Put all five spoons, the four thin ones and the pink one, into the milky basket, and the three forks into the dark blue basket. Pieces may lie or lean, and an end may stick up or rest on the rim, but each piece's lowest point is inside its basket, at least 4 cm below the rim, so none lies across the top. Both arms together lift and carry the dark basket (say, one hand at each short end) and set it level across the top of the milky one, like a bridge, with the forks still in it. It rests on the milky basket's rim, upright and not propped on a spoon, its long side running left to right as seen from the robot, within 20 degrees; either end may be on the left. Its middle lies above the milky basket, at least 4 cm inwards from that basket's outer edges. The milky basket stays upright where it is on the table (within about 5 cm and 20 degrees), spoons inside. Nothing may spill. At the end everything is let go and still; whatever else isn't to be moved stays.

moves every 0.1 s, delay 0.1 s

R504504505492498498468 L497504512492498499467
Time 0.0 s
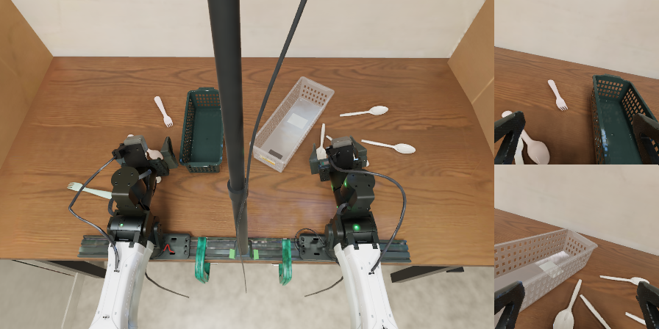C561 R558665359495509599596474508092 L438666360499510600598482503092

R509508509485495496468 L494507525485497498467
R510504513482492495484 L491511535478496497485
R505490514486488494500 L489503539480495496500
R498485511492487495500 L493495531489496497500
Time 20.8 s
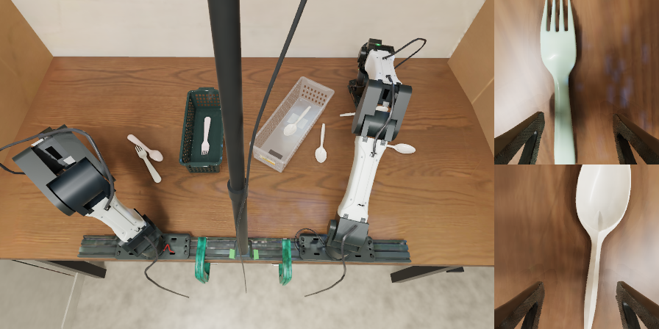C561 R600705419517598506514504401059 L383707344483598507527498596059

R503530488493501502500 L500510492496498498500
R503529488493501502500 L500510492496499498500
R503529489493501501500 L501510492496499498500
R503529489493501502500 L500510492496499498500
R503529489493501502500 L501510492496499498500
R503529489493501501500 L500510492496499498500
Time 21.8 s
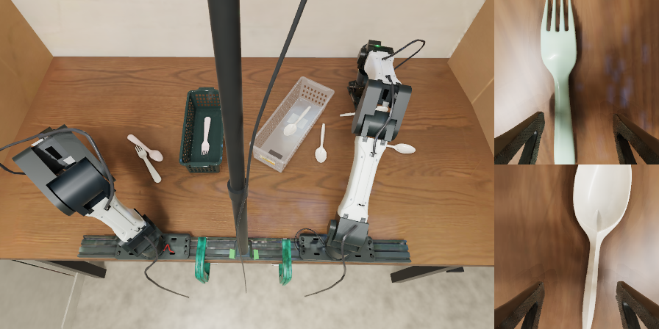C561 R600706418517598506514503401059 L383707344483598507527498596059

R503526489494501501500 L501510492496499498500
R503525489494501501500 L500509492496499498500
R503525490494501501500 L499507493497499499500
R503522491494501501500 L499507493497499499500
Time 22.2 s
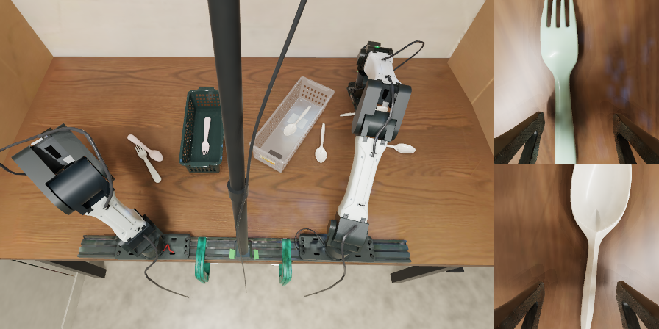C561 R600707418517598505514502401059 L383708344484598506527499596059

R503520492495501501500 L499506493497499499500
R503518492495501501500 L499506493497499499500
R503517493496501501500 L499506494497499499500
R503516493496501501500 L499506494497499499500
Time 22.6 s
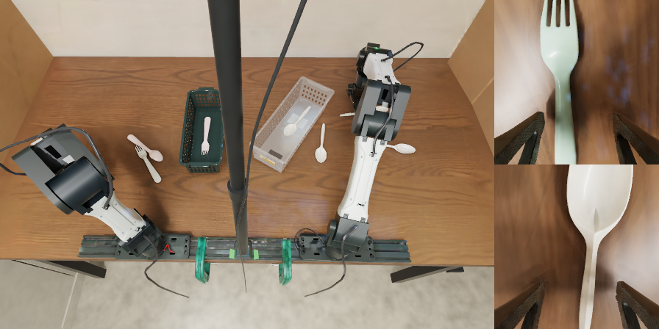C561 R600708417517599504514501401059 L383708344484598506527499596059

R503516493496501501500 L499506494497499499500
R503516493496501501500 L499506494497499499500
R503516493496501501500 L499506494497499499500
R503516493496501501500 L499505494
R502516493496501501500 L499503496
R502515493496501501500 L499501497
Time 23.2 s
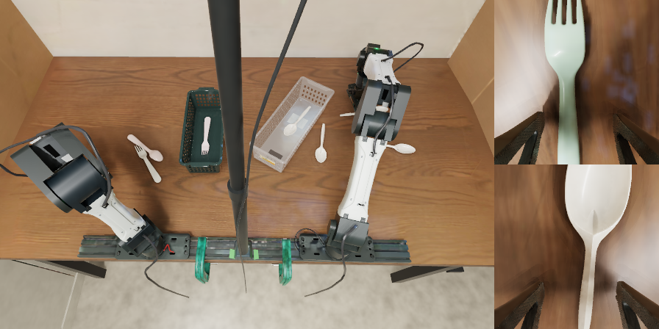C561 R600709417516599503514501401059 L383709343484599504526500597059

R501513494497500501500 L500501498
R501513494497500501500 L500501498
R501513494497500501500
R501513494497500501500
R501513494497500501500
R501513494497500501500
R501513494497500501500
R501513494497500501500
R501513494497500501500
R501513494497500501500
R501513494497500501500
R501513494497500501460 L500501500500500500460
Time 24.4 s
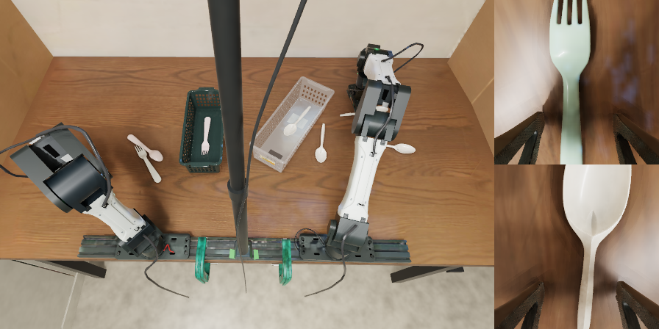C561 R600709417516599503514501401059 L383709342484599503525501597059

R501513494497500501460 L500500500500500500460
R499512495497500502460 L500500501500500500461
R497512495497500502479 L500500501500500500480
R497512496497500502490 L500500501500500500485
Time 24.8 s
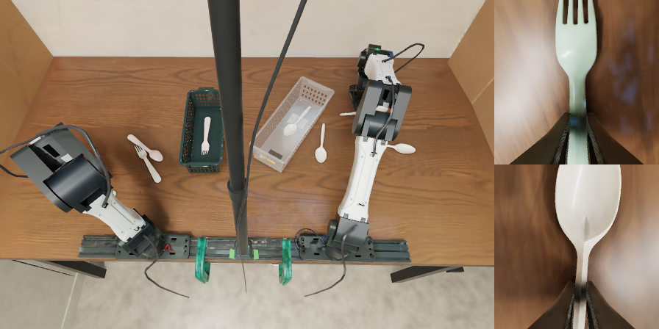C561 R601709416518598503513500401011 L383709342484599503525501597015

R497512496497500502490 L500500501500500500485
R496512496497500502490 L500500501500500500485
R496492496497500502490 L501478501
R495472495497500502490 L502457502
R492451499500497502490 L503436508502507502490
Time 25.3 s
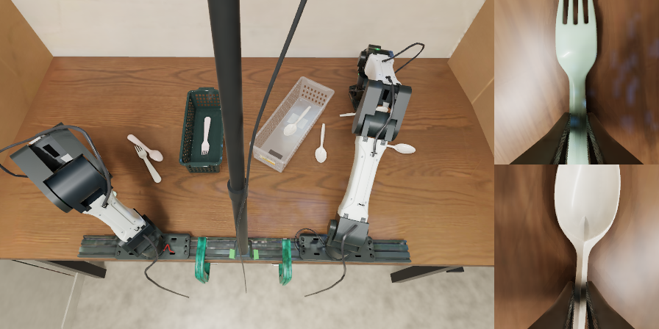C561 R600708413516599496513494401011 L386706339490599498525505597015

R491435507505494501490 L498424519507513506490
R484432505506489501490 L508425524508520506490
R476431503507484501490 L520431527507525505490
R470439499507483501490 L529448529506524503490
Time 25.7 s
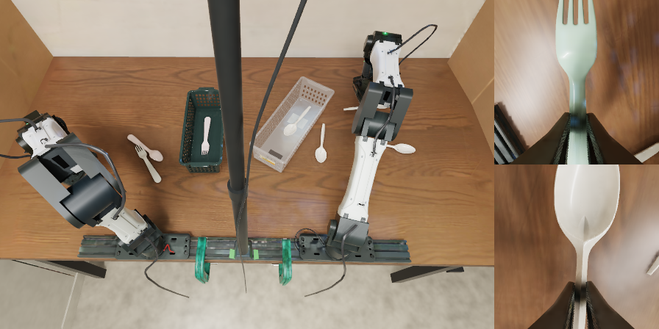C561 R600695411516599494516492402011 L388687342488599500536504593015

R463440500509482500490 L532461530506522503490
R459444496508483501490 L534471527506519502490
R457458490506483501490 L537478526506518501490
R457470486504484502490 L538482527506517501490
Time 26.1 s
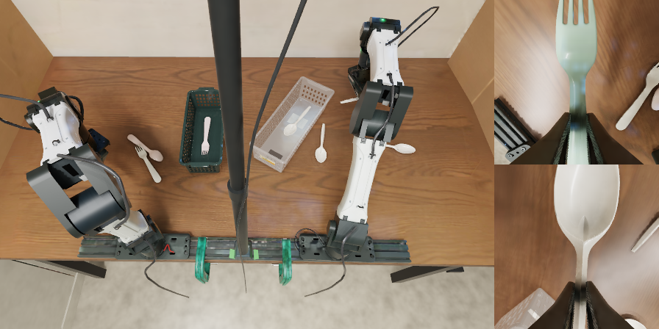C561 R592682410517599500530495405011 L399678348487599504557504582015

R456476485503484502490 L540485527506516501490
R466478491504488502490 L527486519506510500490
R465479491505488502490 L527487518506509500490
R463481489505488502490 L532487520505510500490
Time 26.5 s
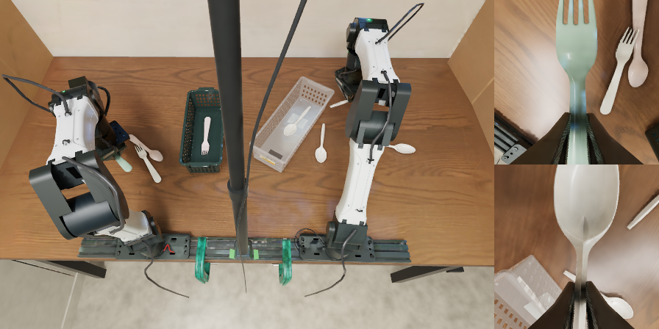C561 R581679405516599501542494409011 L411677355488599507572504569015

R456481485504486502490 L541487524505513500490
R464480490505489502490 L528487518505508500490
R465481490505489502490 L527489518504508500490
R464483488505488502490 L531491520504510499490
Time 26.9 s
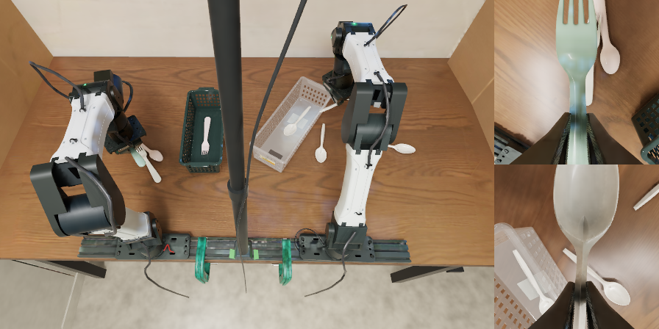C561 R571679401516599502550494414011 L422676359489599510581503559015

R457484484504486502490 L539491523503513499490
R465482489505488502490 L527491517503508499490
R466482489505489503490 L528491518503509499490
R464484487504488503490 L533490520504511499490
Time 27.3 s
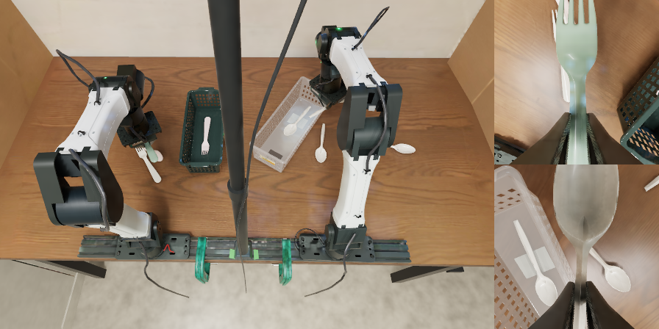C561 R562678397515599504558494419011 L431676364491599511588503547015

R458485483504486503490 L541491523503514499490
R465485488504489503490 L529491518503509499490
R466485488504489503490 L529491519504509499490
R464487486504489503490 L533491521504510499490
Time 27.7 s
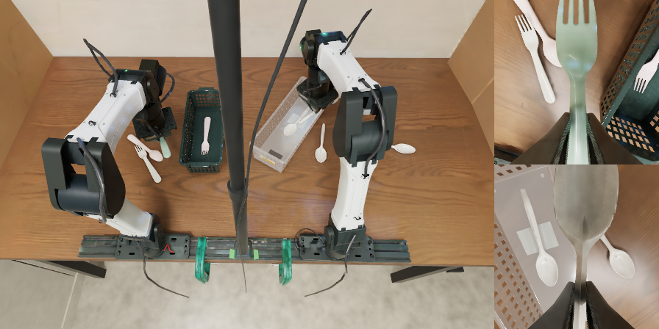C561 R553678394515599505565494425011 L441676368493599511593503535015

R458488483504487503490 L541491524504514499490
R467486487504490503490 L529491519504509498490
R470490488504490503490 L530493519504510498490
R469494487504490503490 L535495521504512498490
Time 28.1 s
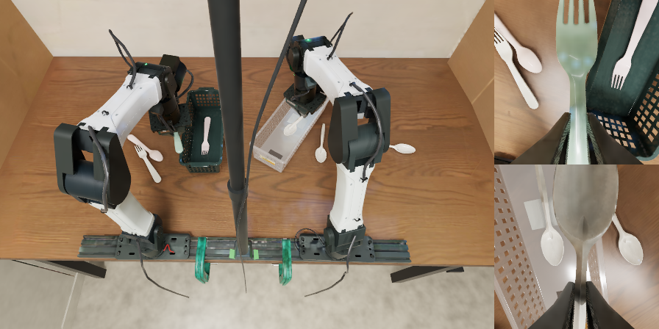C561 R544678390514599506573494432011 L451676373494599512597503524015

R464498484504488503490 L544498525504516498490
R466504485503488503490 L540508522503516498490
R472510487503489503490 L534517519503516498490
R480507490503492503490 L524514512502512498490
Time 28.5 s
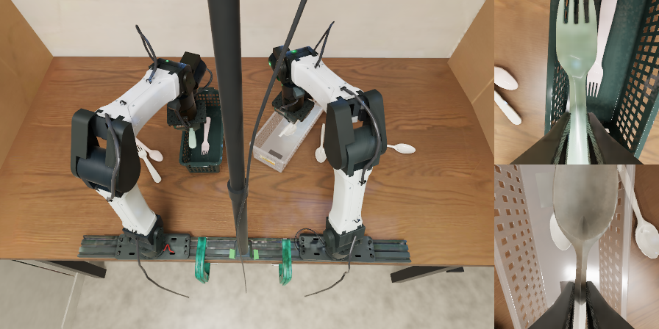C561 R536683386513599509579495439011 L462680379496599514599503510015

R486509492502494503490 L516518505501508498490
R490511496503496503490 L510523500500505498490
R491516496503496503490 L507531496499504498490
R491517495502496503490 L507532495498503498490
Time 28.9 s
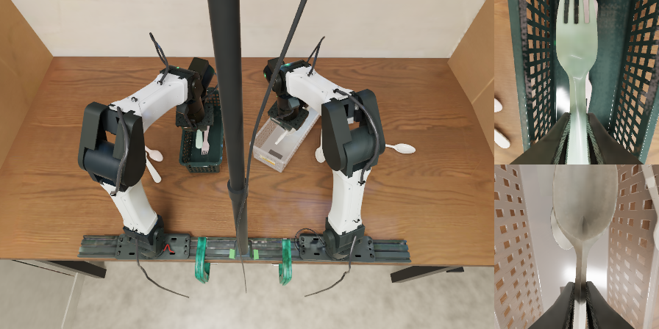C561 R534692385513599510580496441011 L465688382497598517600502503015

R491515495501496503490 L507528495498503498490
R491510496501496502490 L507520496499502498490
R490509496500496502490 L507516496
R490509496500496502490 L507513497
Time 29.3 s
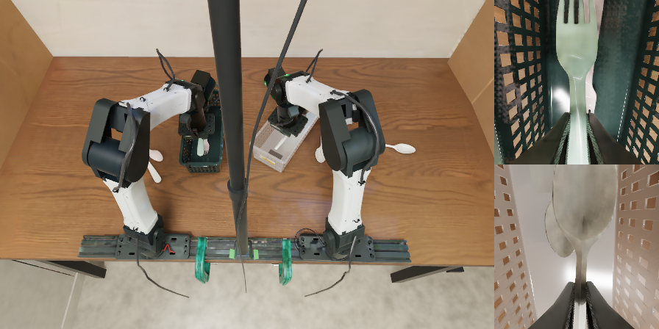C561 R534697385512599512580498441011 L465697382497599517600502503015

R491510496499496502490 L508512497499502498490
R491510495499496502490 L508510497499502498490
R491509496499496502490 L508509497499502498490
R491509496499496502490 L508509498
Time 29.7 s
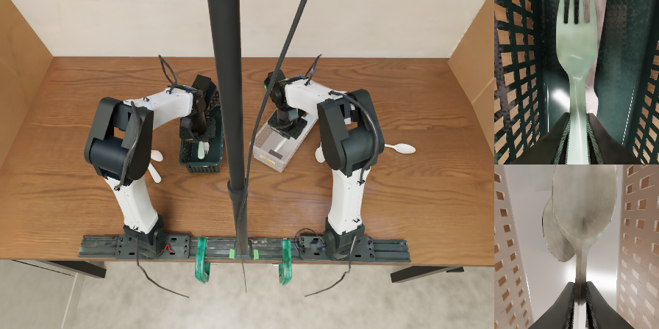C561 R534700385512599513580498441011 L465700381497599517600502503015

R490509496499496502490 L508509498499502498490
R491508496498496501490 L508508497
R491505496498496501490 L508505497
R490502496499496502490 L508502497
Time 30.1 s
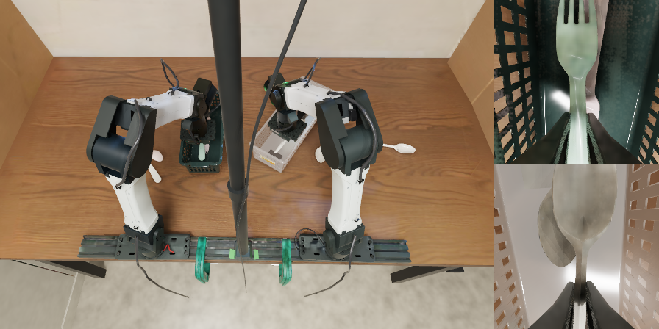C561 R534703385512599512580498441011 L465703381497599516600503503015

R490499497500496502490 L508501498
R490499497500496502490 L508500498
R490499497500496502490 L508500498
R490499497500496502490 L508500499
R490499497500496502490 L508500498
R490498497500496502490 L508500498
R490498497500496502490 L508500499
R490498497500496502490 L508500498
R490498497500496502490 L508500499
R490498497500496502490 L508500498
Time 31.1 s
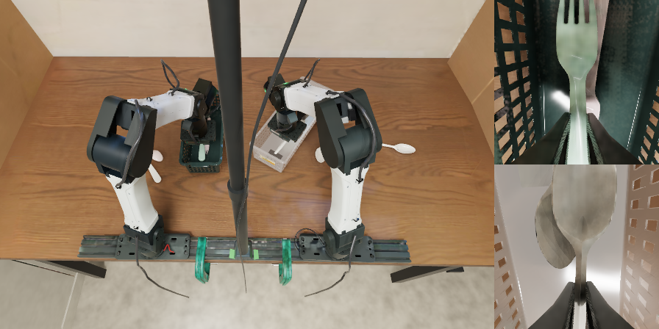C561 R534703385512599512581497441011 L465703381497599516600503502015

R492498498500497502490 L508500498
R495498499 L508500499
R497498500 L508500498
R498498500 L508500498
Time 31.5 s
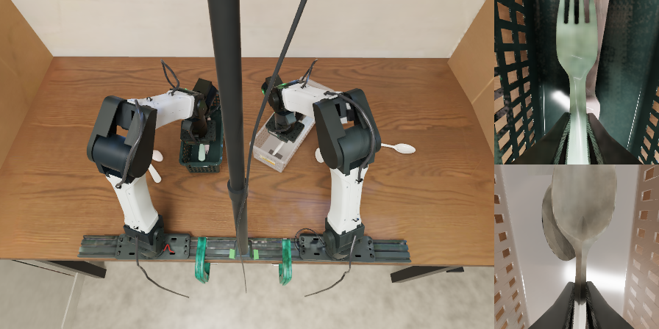C561 R532704384511599511582498443011 L465703381497599516600503502015

R498498500 L508500498
R498498500 L508500498
R498497500 L508500498
R498497500 L506500499
R498497500 L504500500
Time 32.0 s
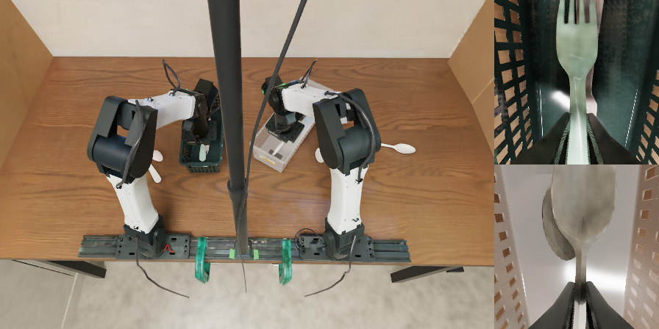C561 R532704384510599511582498443010 L466703381497599516600502501015

R498497500 L502500500
R499497500
R499497500
R499497501
R499497501
R499497501500500500517 L501499500500500500517
R499497501500500500517 L501499500500500500517
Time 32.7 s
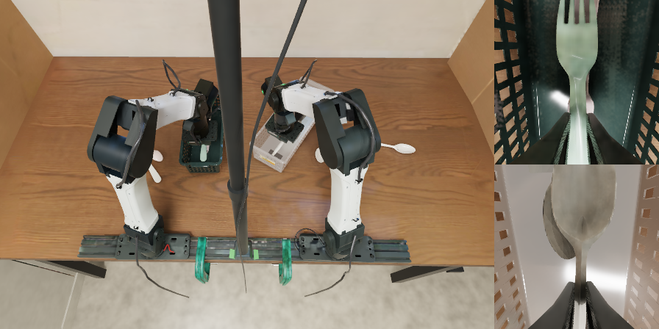C561 R532704384510599511582498443012 L466703381498599516600501501016

R499497501500500500513 L500499500500500500514
R499497501
R499497502
R499497502
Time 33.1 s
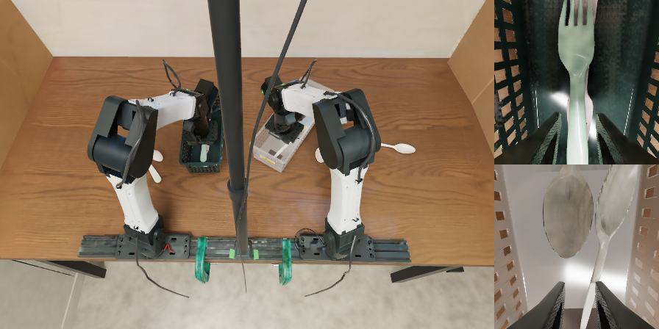C561 R532704384510599511582498443026 L466703381498599516600501501031

R499477502 L500484500
R499456502 L500468500
R499435508504506502500 L500451504502498499500
R500421514508512503500 L502438512507495497500
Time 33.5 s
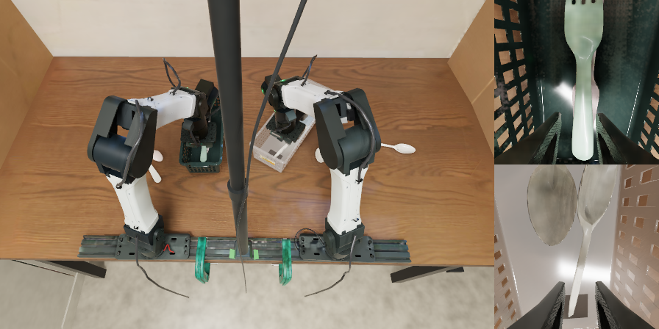C561 R533696381513599505582492443026 L465699378496599509600504501031

R513433514509517503500 L499440511508493497500
R526451513509519503500 L494450508508491498500
R538466509506520502500 L491458504506490498500
R545475507505520501534 L484464500505490498528
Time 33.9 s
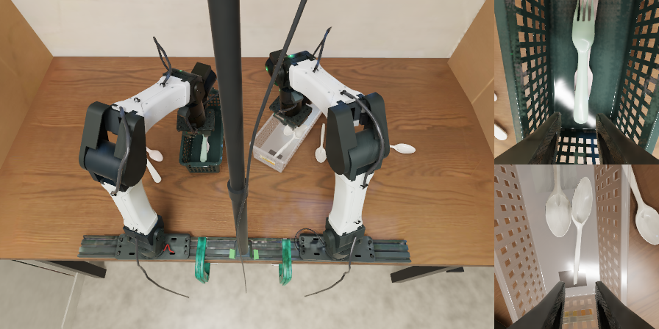C561 R538681382513599506573495432026 L465686377497599511600503505031

R546480507505519501534 L478467498506489498528
R548483505505519500517 L474469496506488499514
R535488502504514500500 L482476497505491499500
R536491500503514499500 L479484494503491499500
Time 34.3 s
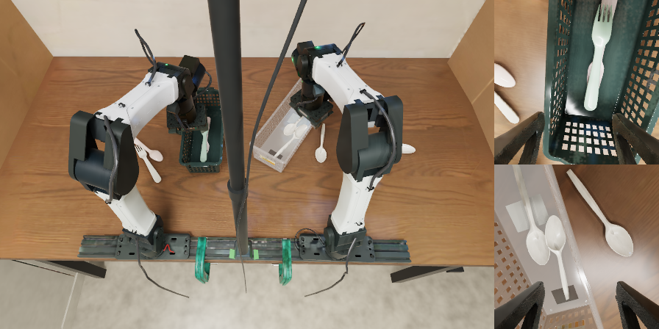C561 R549678384513599507562498422059 L460679376497599514599501513059

R540493498502515499500 L474489490502490500500
R550494497501518499500 L467491485502489500500
R538494497502514499500 L476492488502492500500
R537494496502513499500 L476493488502492500500
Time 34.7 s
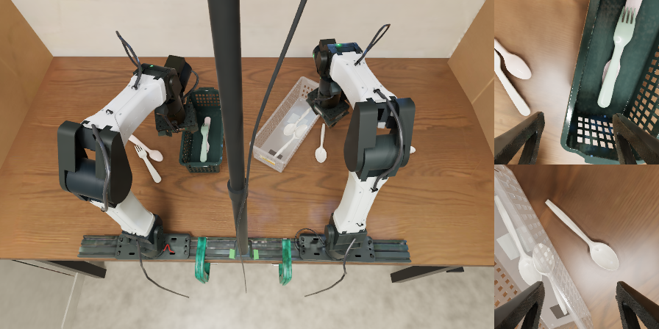C561 R562678384513599505549498413059 L452677373496599514598501522059

R540494496502514499500 L474496486501492500500
R549493496501517499500 L469496484501490500500
R537494496501513499500 L478495488502493500500
R535494499502513498500 L479497488502494500500
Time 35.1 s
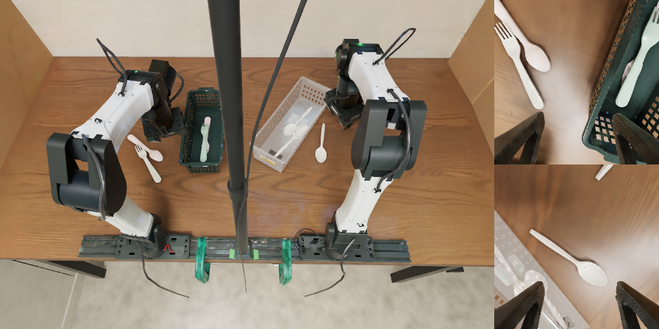C561 R574678383514599503537498407059 L444678369495599514595501531059

R539494500502514498500 L476501486501494500500
R549494500502517498500 L471502485502492501500
R539494502502513498500 L479500491503495501500
R538496502501513498500 L481502492503495500500
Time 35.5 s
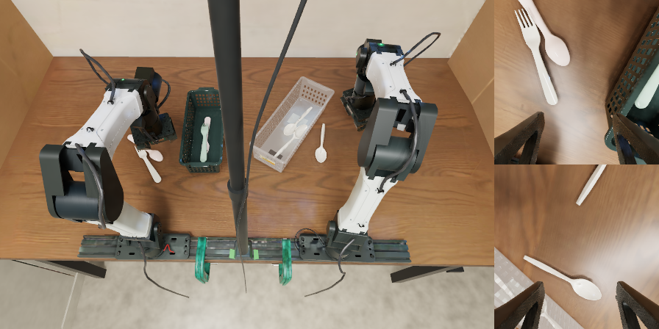C561 R583677382514599503527499404059 L438680365494599512593501537059

R541499502500514498500 L479507491502494500500
R550500502500517498500 L475511487501492500500
R539499501500514498500 L482506491502495501500
R537504501500514498500 L485509493502495501500
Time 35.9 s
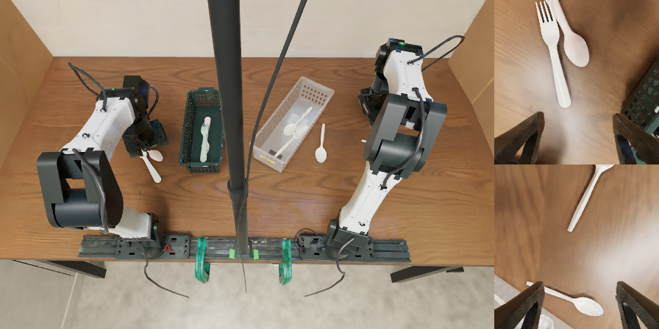C561 R596678382514599501513499401059 L431684361493599511590502544059

R540508501500515498500 L486514495503494501500
R548513500500518498500 L483521492502492500500
R538510500500514498500 L488513493501493500500
R531516502501514497500 L492512495501494500500
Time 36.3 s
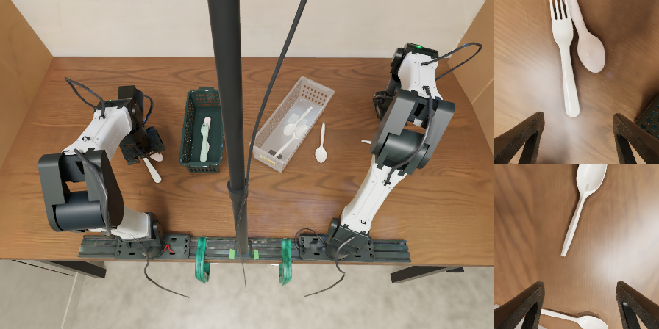C561 R606682381513599497500497400059 L427691360492599512587501549059

R529523504502515497500 L494515498502494501500
R532532500500518497500 L493521496501492500500
R526542493497519499500 L494523496500492500500
R517545491496518499500 L494523496499493500500
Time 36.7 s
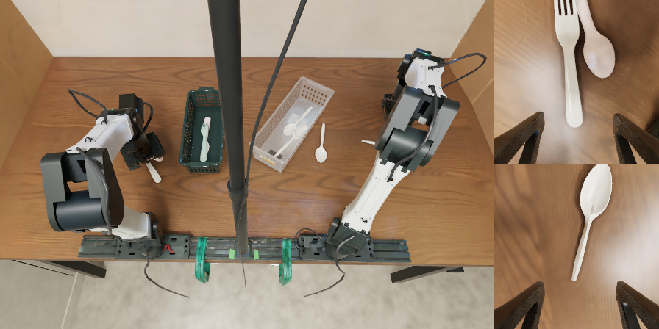C561 R612688384514599500490501401059 L427696360492599514586500551059

R511540491496516499500 L495520496499494500500
R509533491497512499500 L495517497499495501500
R509527491498509498500 L495514498499495501500
R509524491497507498500 L495512498499496501500
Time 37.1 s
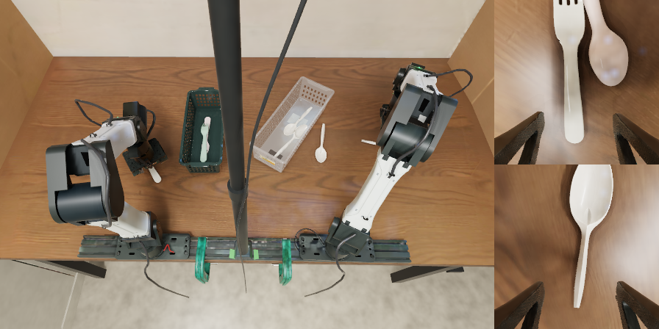C561 R614700383514599498479501402059 L426703360492599513585500553059

R509522491497505499500 L495510498500496501500
R509517491497505499500 L495506498500497501500
R508515491497504499500 L495505497500497501500
R508514492497504499500 L495506498500497501500
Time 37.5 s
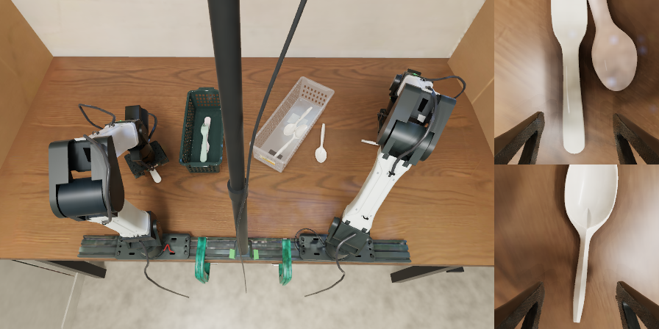C561 R614704383514599497478500402059 L426706359492599513584500554059

R509516492497504499500 L495507498500497501500
R508517492497504499500 L495507498499497501500
R508517491497504499500 L495507498499497501500
R508513491497504499500 L495505499500497501500
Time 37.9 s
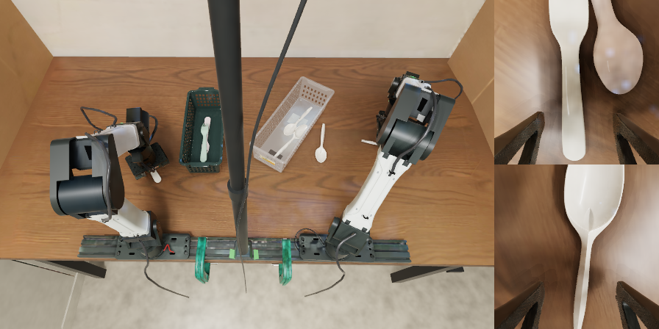C561 R614707383514599497478500402059 L426708359492599513584500554059

R508510491497504499500 L495502499500497501500
R508508492497504499500 L495500499500497501500
R508508492497504499500 L495500499500497501500
R508508492497504499500 L495500499500497501500
R509507492497504498500 L495500499500497501500
R509507492498504498500 L495500499500497501500
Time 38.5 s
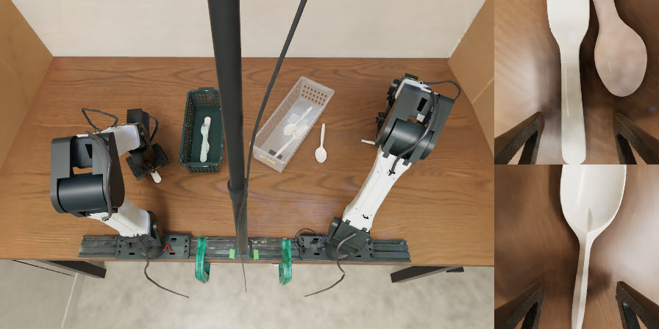C561 R614708383514599496478500403059 L426709359492599513584500554059

R508506493498504499500 L495500499500497501500
R506504494498503499500 L496500499
R506504495498503499500 L497500499
R505504495498503499500 L498500500
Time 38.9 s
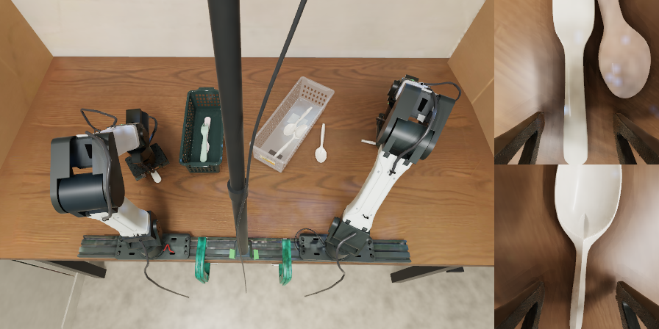C561 R614708382514599496477499403059 L426709359491599513583500555059

R505503495498503499500 L498500500
R506503496498503499500 L498500500
R506503496498503499500 L498500500
R506503496499502499500 L498500500
R506502497 L498500500
R506502496499502499500
R506502496499502499500
R506502496499502499500
R505502496499502499500
R505502496
R503502497
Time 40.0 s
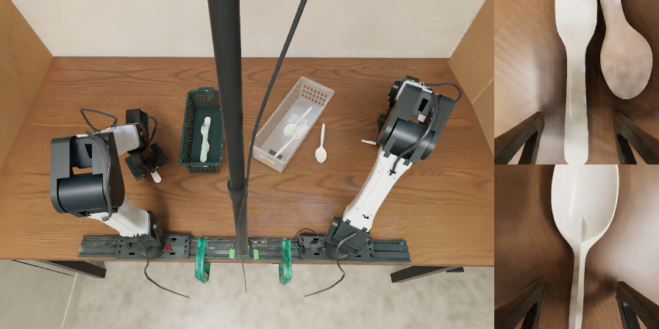C561 R616709381514599495475499403059 L426709359491599513583500556059

R500502499
R499502499
R499502499
R499502499
R499502499
R499502499
R499502499
R499502499
R499502499
R499502499
R499503499499500500475 L500500500500500500474
R499505499499500500475 L500500500500500500474
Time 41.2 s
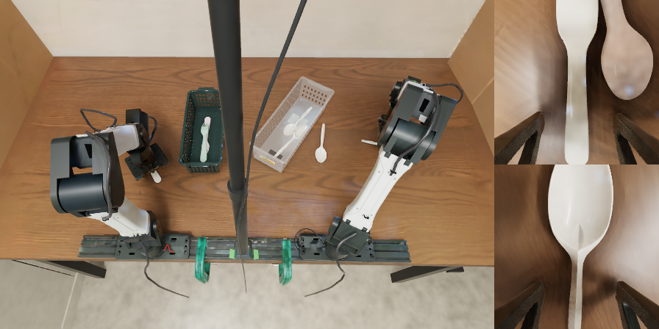C561 R616709381515599495474499403054 L425709359491599513583500556053

R498504498498500500460 L500500499500500500460
R497504497498500501465 L502500499500500499465
R496505497498500501480 L503500499500501498482
R496504498498499502491 L504500500500501498483
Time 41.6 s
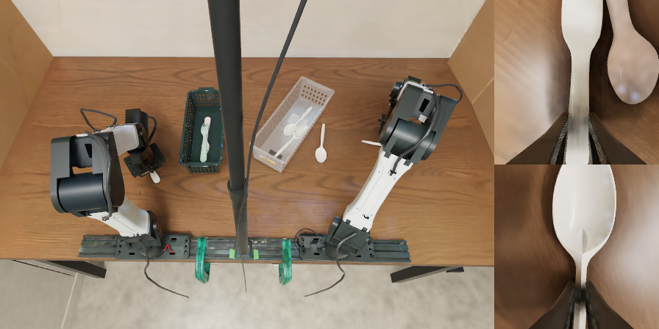C561 R617709382516599496473500404010 L424709359488599513582502557018

R496504498498499502491 L505500500500501498483
R496504498498499502491 L505500500
R494483498 L505483500
R493461499 L506467500
R492440506501493500491 L509451508503503498490
R496422520508488497491 L511441519508506498490
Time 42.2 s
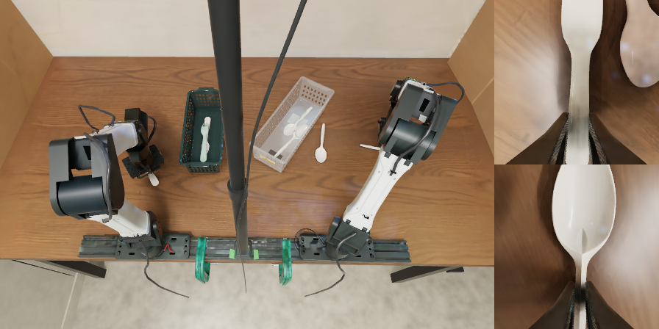C561 R614705376511598485474489404010 L424703356488599506582506557018

R497433522511488496491 L510456519508506498490
R488431525512482496491 L516459517507509497490
R478431521509477498491 L521456514504513497490
R468436523508474498491 L525453518505515497490
